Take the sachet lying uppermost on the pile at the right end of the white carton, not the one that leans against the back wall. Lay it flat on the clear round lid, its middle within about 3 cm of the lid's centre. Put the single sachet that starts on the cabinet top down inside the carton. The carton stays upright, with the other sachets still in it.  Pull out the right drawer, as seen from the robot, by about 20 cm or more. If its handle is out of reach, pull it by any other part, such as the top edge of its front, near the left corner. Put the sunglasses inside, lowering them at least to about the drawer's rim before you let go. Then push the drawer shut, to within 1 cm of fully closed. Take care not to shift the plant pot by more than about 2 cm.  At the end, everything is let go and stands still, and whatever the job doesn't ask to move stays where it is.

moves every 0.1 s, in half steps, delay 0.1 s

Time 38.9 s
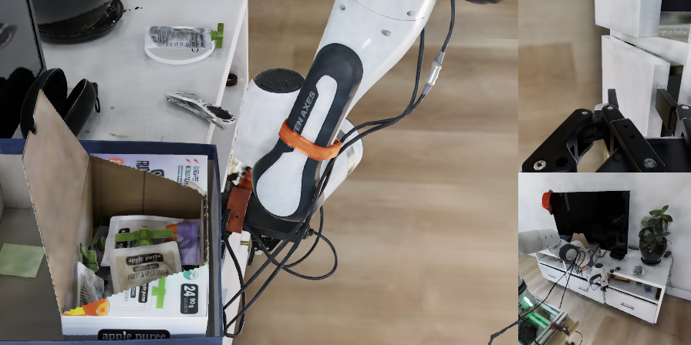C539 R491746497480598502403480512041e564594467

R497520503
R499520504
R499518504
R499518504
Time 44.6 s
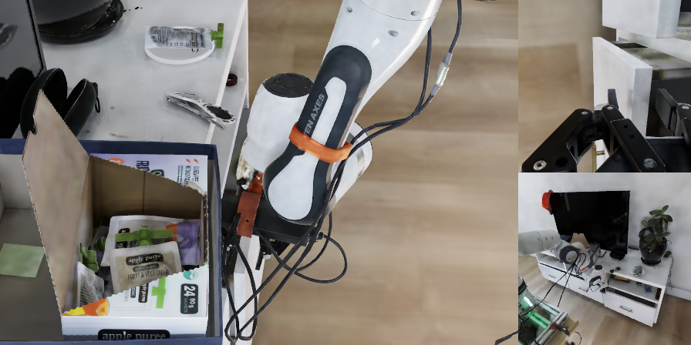C539 R495750497481598501403481511042e565595469

R535516499
R548514497
R562514494
R583514492
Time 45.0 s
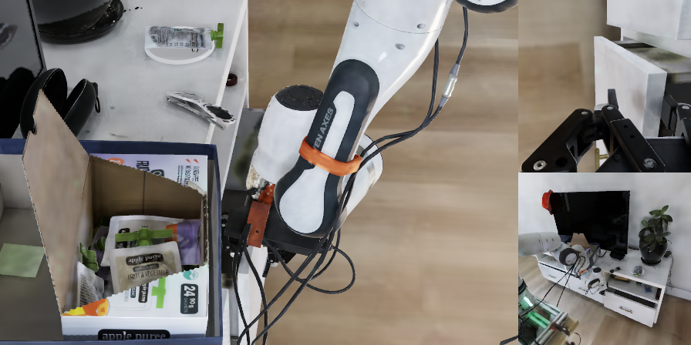C539 R497752497479598503403478511042e567597469

R601512488
R615508485
R625500483497498492500
R635492480495498490500
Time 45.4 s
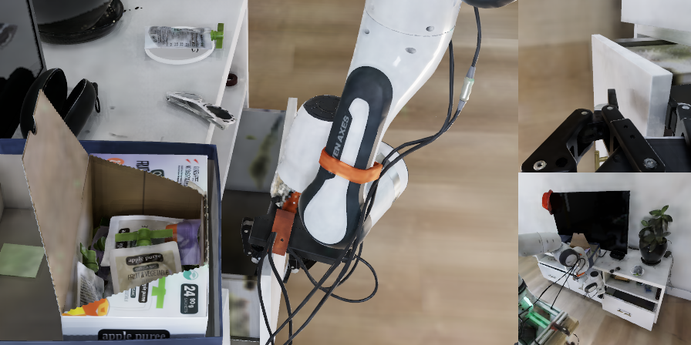C539 R507755496477597505403477512042e568597471

R640484478494498487500
R641476474493498484500
R643472475493498480500
R641468474494498478500
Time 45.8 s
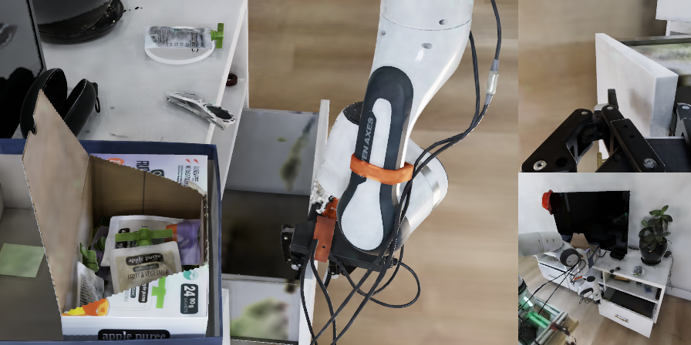C539 R523757495481598504403481513042e568595476

R637466474494496476500
R612456477495496481500
R587446481496496483500
R553414486497496490500
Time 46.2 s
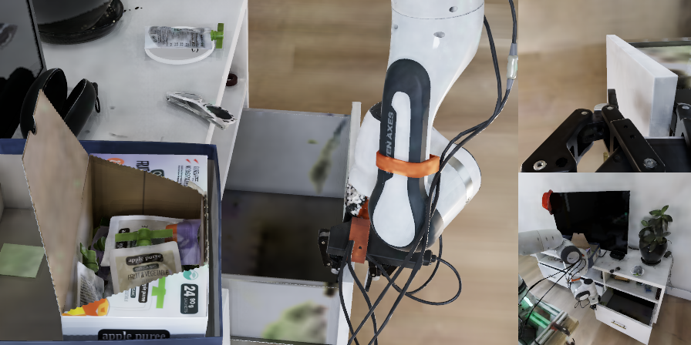C539 R540757492490599502401490513042e568590478

R524384492498496493500
R496348505500482496507
R476324512500468494507
R459300523500450494512
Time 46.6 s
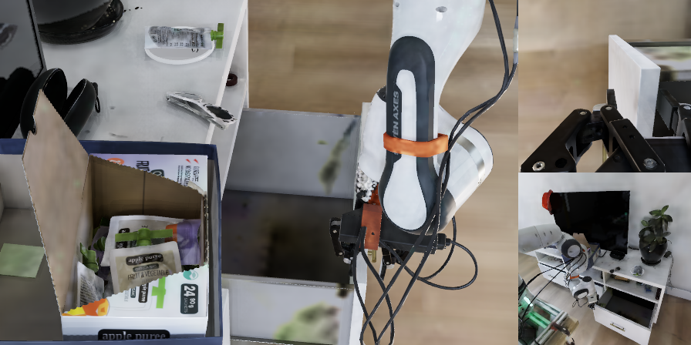C539 R542747492492600501401492510046e565580480

R452286524501436492507
R449278525500428489514
R452276524501426487508
R454278523503426488515
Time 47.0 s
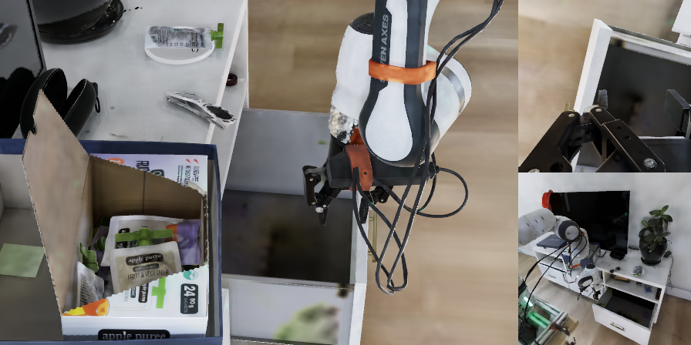C539 R531723498493600500402493481062e564557481

R455280521502424490508
R449288521502420490516
R441296524502418490509
R424318530501430492511
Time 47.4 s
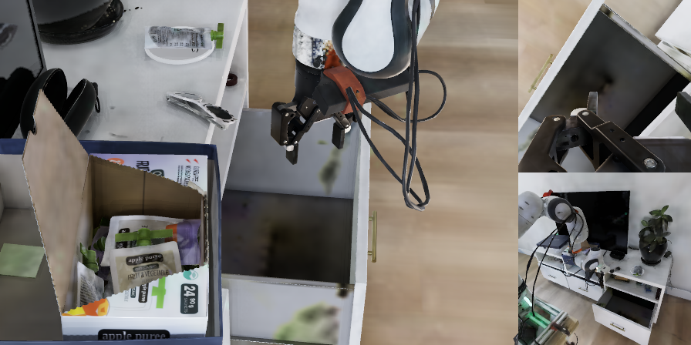C539 R520696504497600501416498446079e567534479

R405338534500442494500
R374382541499462497500
R349418546498476499500
R343460544498486499500
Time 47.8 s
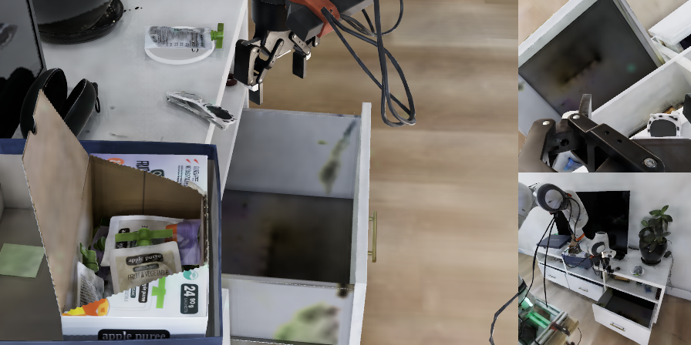C539 R504674511501600502432502427086e572522477

R342492541497490501500
R372532531496492500500
R398560520495494502500
R431566507495496502500
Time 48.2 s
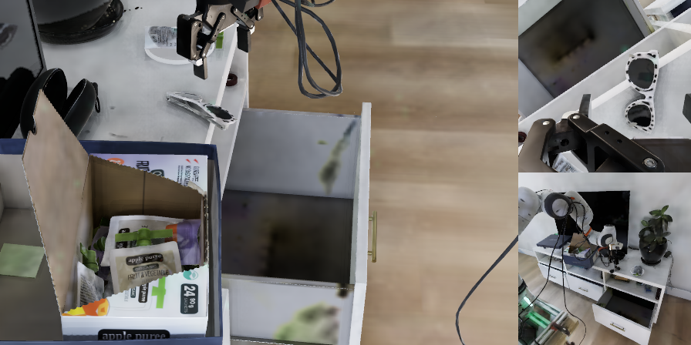C539 R486671518502600502434503425086e568531479

R451560498495496502500
R466534493497496503500
R473508492497496503500
R476490490497496503500
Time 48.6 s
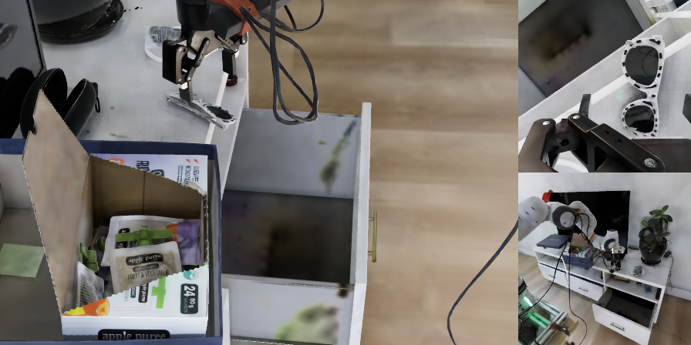C539 R481682520502600502434502425086e565543480

R478482489497494503500
R484482487497494503500
R486484486497496501500
R491486486
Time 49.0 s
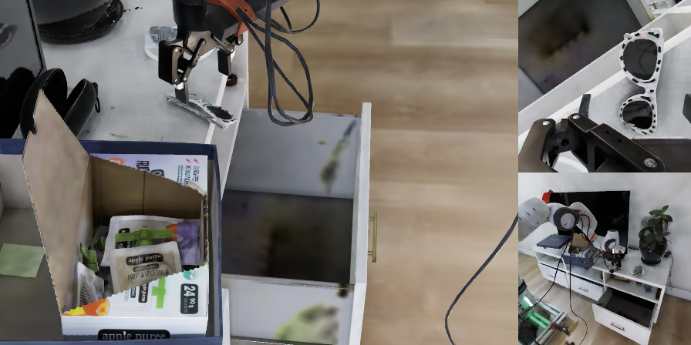C539 R479682520501600502435502424086e565544480

R494488489
R500490494
R504492500
R507494503
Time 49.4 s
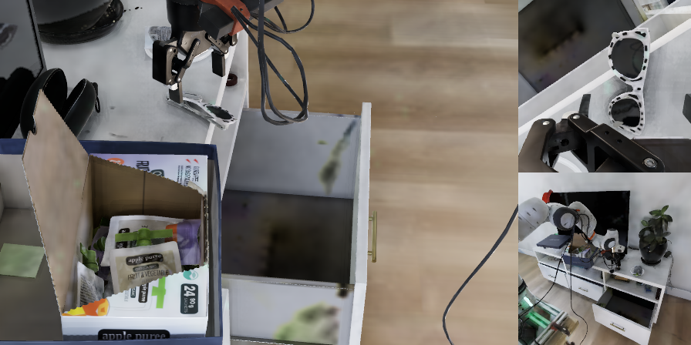C539 R478681518500600501436501424086e564544479

R507496503
R507498503
R507498503
R506500500
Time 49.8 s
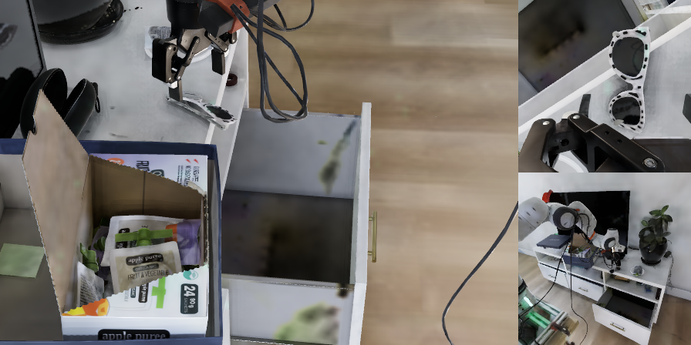C539 R478680518500600501436501424086e564544479

R504500500
hold
hold
hold
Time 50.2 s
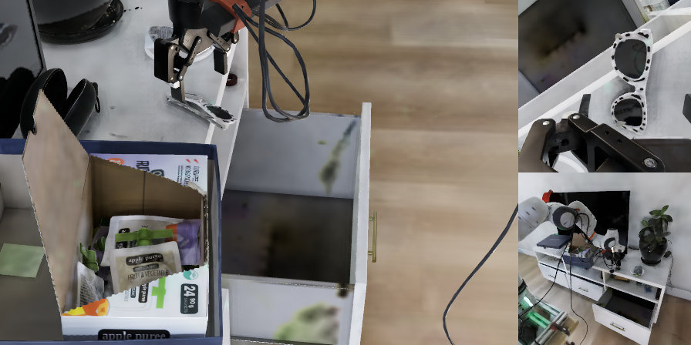C539 R478680519501600501435501424086e564543479

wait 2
R498512499
R496524499499498502500
R497534497
R496544499
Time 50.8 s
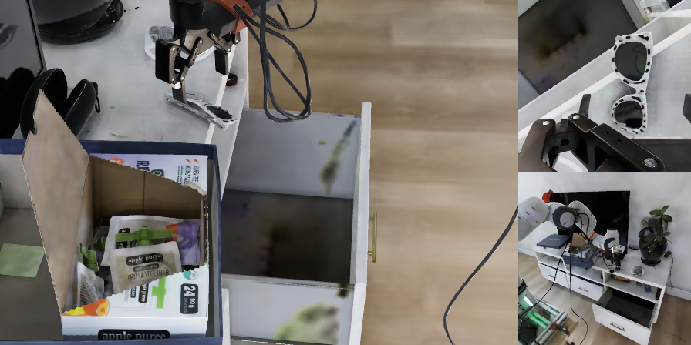C539 R479681518501600500436501423086e564543479

R494550500
R490550503
R487540506
R482530508
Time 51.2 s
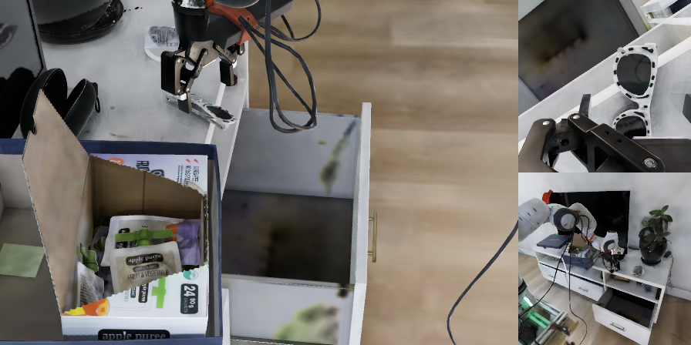C539 R481685517502600500436501423086e564545479

R479520509
R479516511
R479516511502500505460
R479516509502500505460
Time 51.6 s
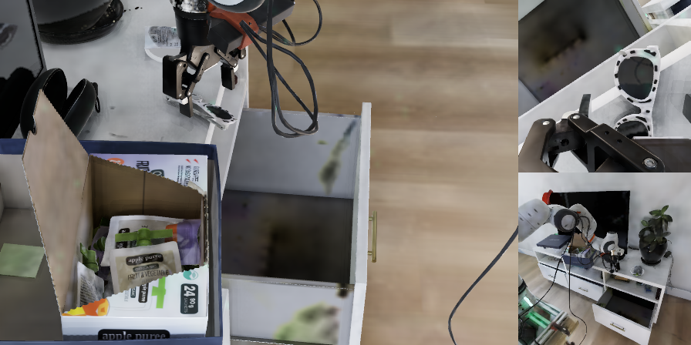C539 R481686517502600500436501423085e564546479

R482516508501500503460
R488514504501500503460
R492508503499500502460
R496502500500500500460
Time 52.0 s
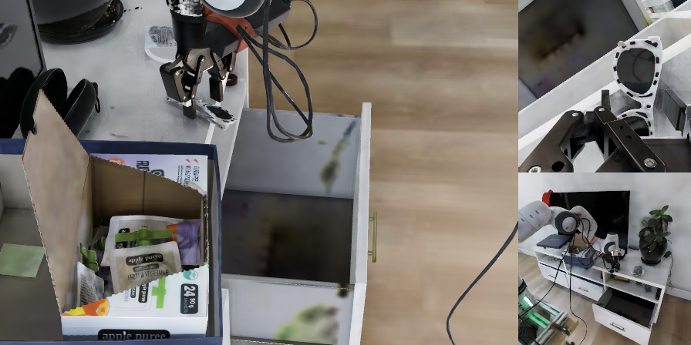C539 R479688518500600500436500423049e563549480

R498498499500500500460
R501496498500500500465
R503498497501500498473
R504498495501500498473
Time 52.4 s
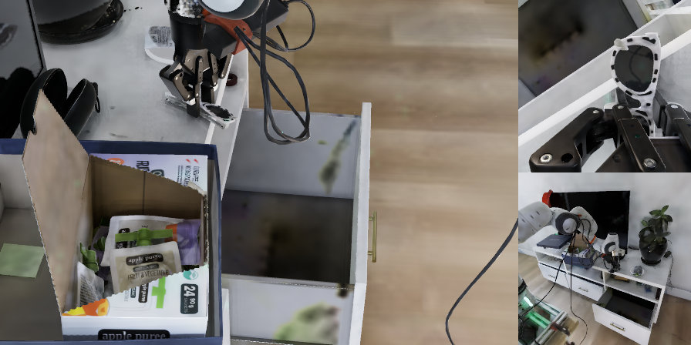C539 R478688519500600500436500423026e563550480

R503498497501500498473
R505498498
R504498500
R506498500
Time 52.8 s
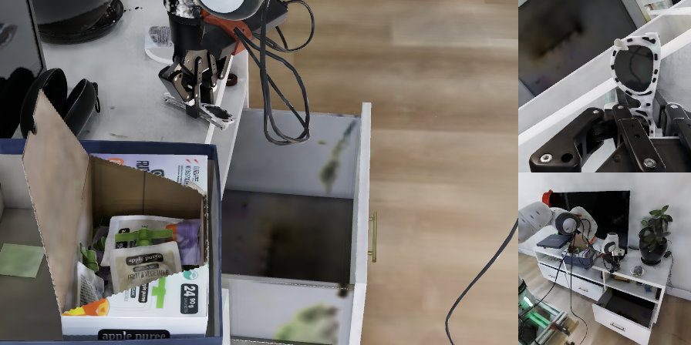C539 R478688518500600501436500423026e563550479

R506498500
R504498500
R505498498
R505498498
R503498497
R503496497
R503496497
R503496497
R503496497
R503498499
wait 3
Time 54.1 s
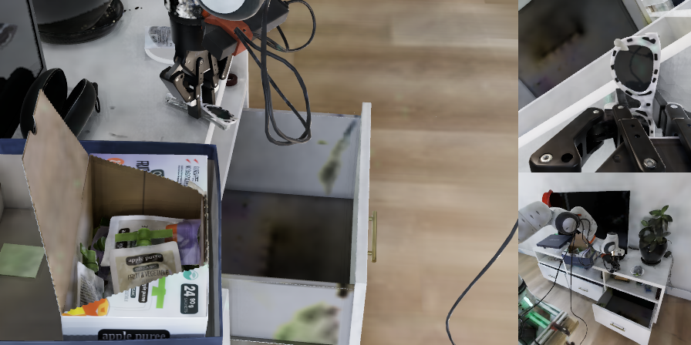C539 R479688518501600501436501423026e563549479

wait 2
R502480501
R504462500
R515442500
R525428497
R542436493497516501490
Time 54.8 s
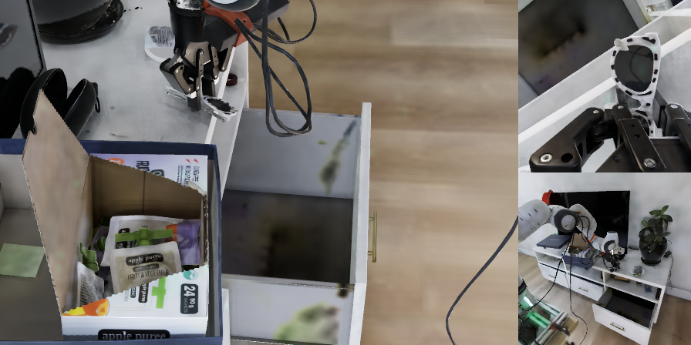C539 R479684518500600501436501423026e564545479

R554450489497534503490
R577472485496556505490
R593488483497570507490
R607500480498578510490
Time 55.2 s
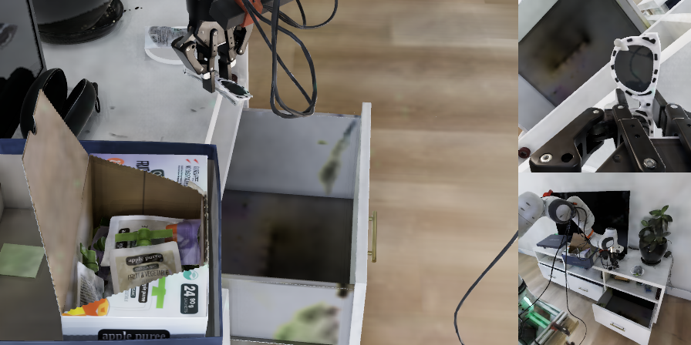C539 R486677518501600500423501436026e566535478

R610502477498582510490
R606510475498582510490
R598516476501582509490
R579526479501578509490
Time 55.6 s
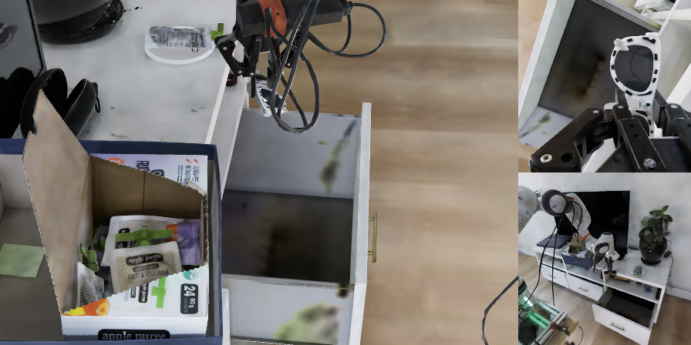C539 R503679516498600499404498474026e569527476

R563536482501574509490
R549554485502550507490
R540568490502530507490
R529606496502514505490
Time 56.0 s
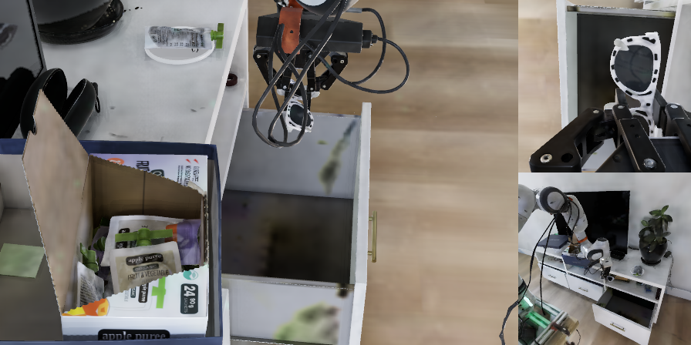C539 R515684512496600499400496508026e569526475

R524642499502506505490
R512670503502502505490
R499688504502502507490
R483698506501500509490
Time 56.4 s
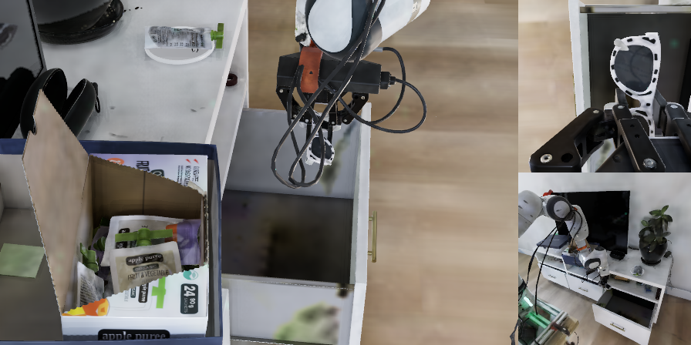C539 R524700511498600501401498512026e566537478

R474700505500500511490
R472696506500500511490
R471692508500500511490
R469676507500500511490
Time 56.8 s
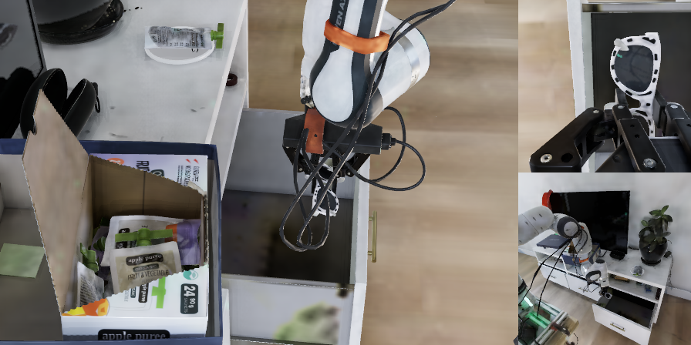C539 R526725511499600501401499512026e563559480

R468662509499500513490
R469648507500500511490
R472640506498502510490
R474618505498502510490
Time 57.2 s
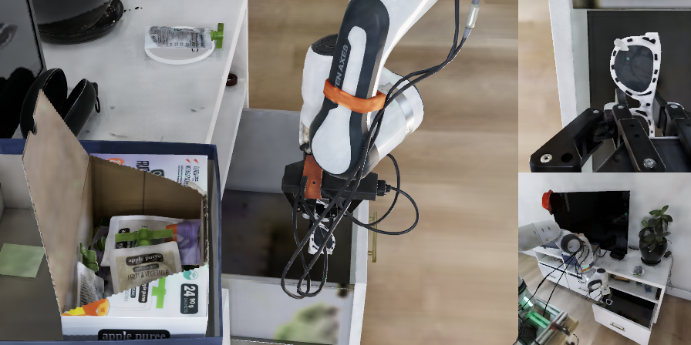C539 R526744511498600502401497511026e565580479

R476598506499502508490
R479570505499502508490
R483548504498502506490
R485532505498502506490
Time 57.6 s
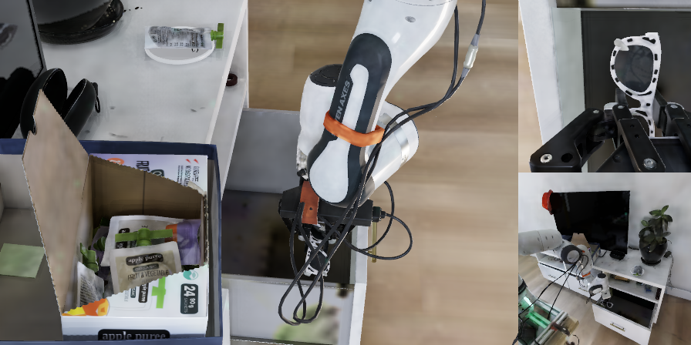C539 R524755511496600502401496511026e568592477

R490524505
R493520502
R496520500
R496518499
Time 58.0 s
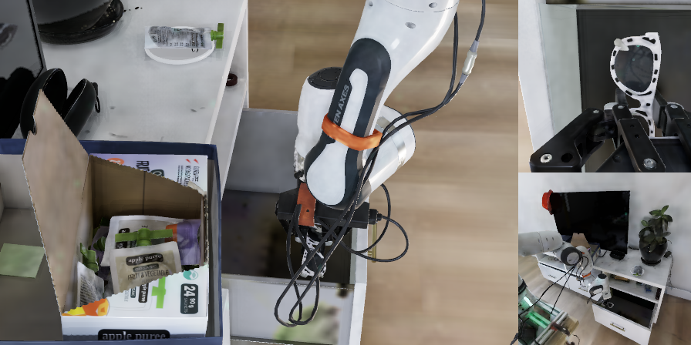C539 R523757512495600502401495511026e569595477

R494514498
R493506497
R493500497
R494496500
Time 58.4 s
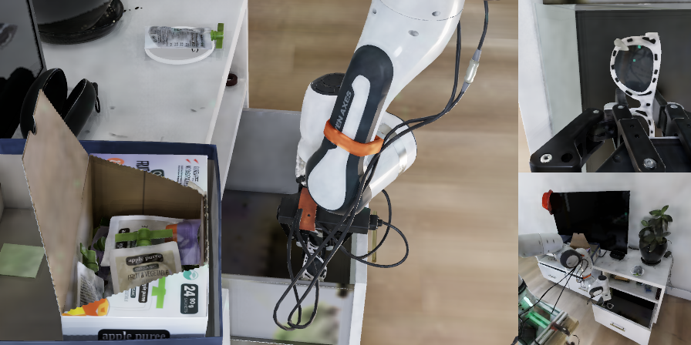C539 R523759512494600501401494512026e571597477

R496496499
hold
R503498499
R503498499
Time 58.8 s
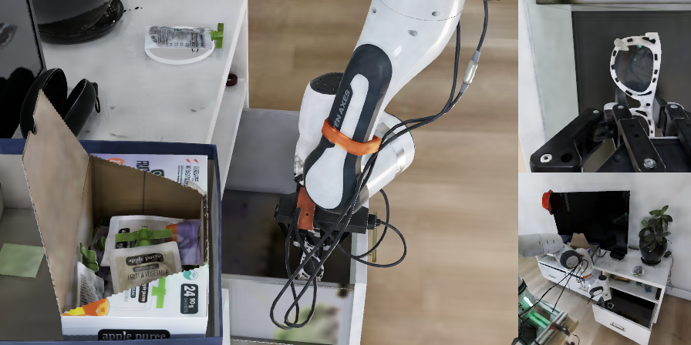C539 R522759512493600501401493512026e571598477

R503498499
R503498499
R503498499
R503498499
R503498499
R503498499
R503498499
R503498499
R503498499
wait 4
R500496500500500500526
R500498500500500500526
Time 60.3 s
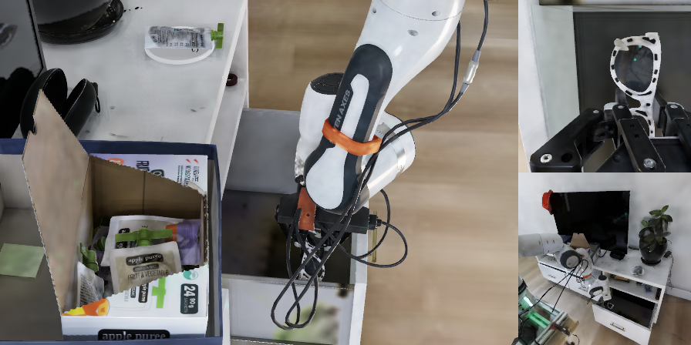C539 R522759512494600501401493512026e571597477

R500498500500500500526
R500500500500500500518
R500500500500500500509
hold
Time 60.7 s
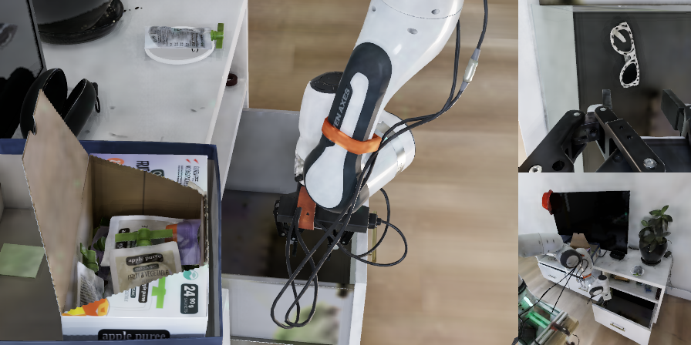C539 R522759512494600501401494512052e571597477

hold
hold
hold
hold
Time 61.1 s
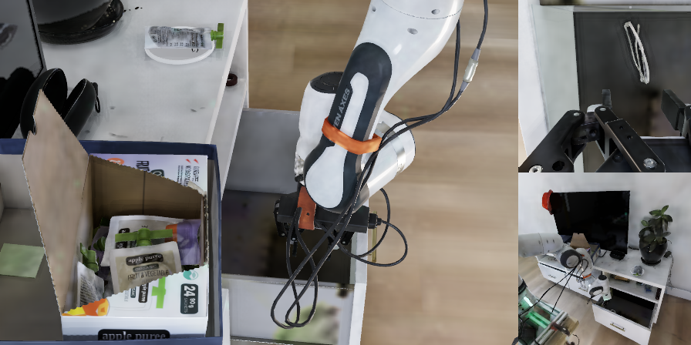C539 R522759512494600501401494512052e571597477

hold
hold
R503482497
R505464493
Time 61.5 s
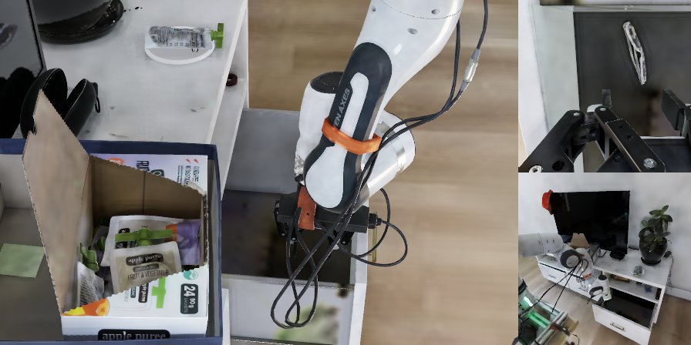C539 R522759512494600501401494512052e570596478

R516422481501500503500
R526384467
R550374444
R572374427
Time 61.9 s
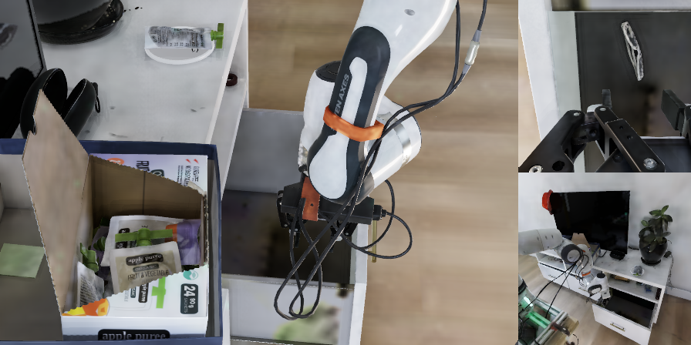C539 R524751510492600502401492512052e567588479

R610408412497500501500
R640440407
R654474408
R653496416500500504500
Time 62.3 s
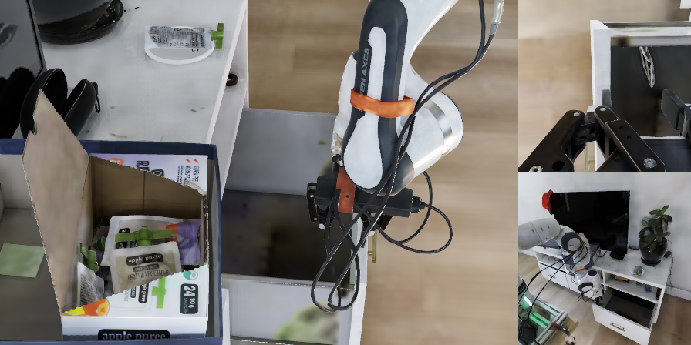C539 R538740498493600501401492512052e565573482

R618518435
R581536452500498506500
R534562475499498508500
R501584492501500509500
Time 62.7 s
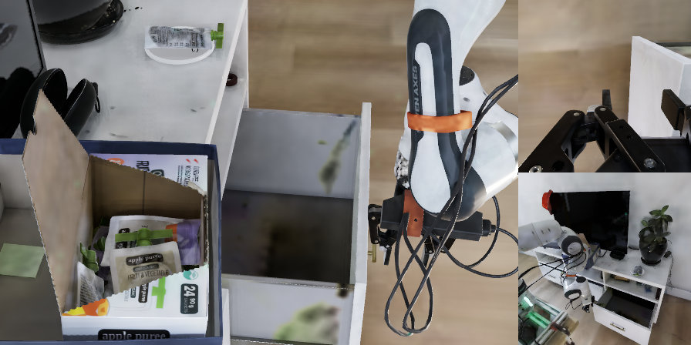C539 R558741487494600501401494512052e568576487

R471584504503500510500
R453580510503500510500
R437562512503500508500
R430544513502498505500
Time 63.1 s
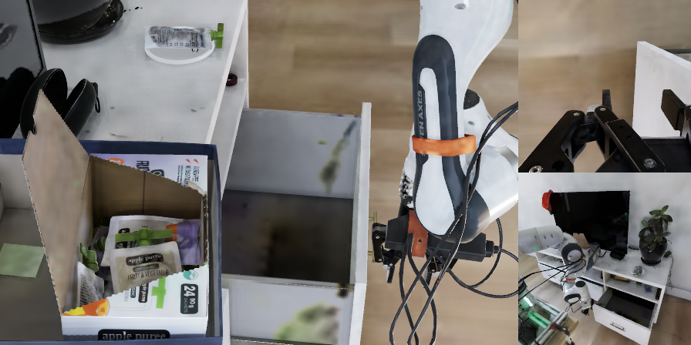C539 R558750486492600500401492512052e570583486

R424530513
R424522513
R422520512
R407516517
